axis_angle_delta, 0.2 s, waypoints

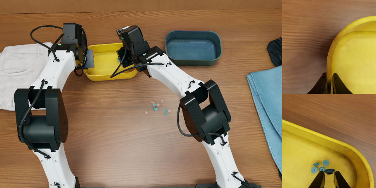R 520 76 69, 56 34 -76, 45 -89 -7, 10. L 490 242 52, 38 3 -93, 8 -100 0, 4. Camera 31 29 905, 35 -1 -94, -3 -100 0

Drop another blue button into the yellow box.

right position: -0.1 0.1 -0.3; rotation: 0.36 0.67 0.65 0.4; gripper: 0.6
left position: 0.0 0.0 0.0; rotation: -0.43 -0.89 0.14 0.1; gripper: 0.1
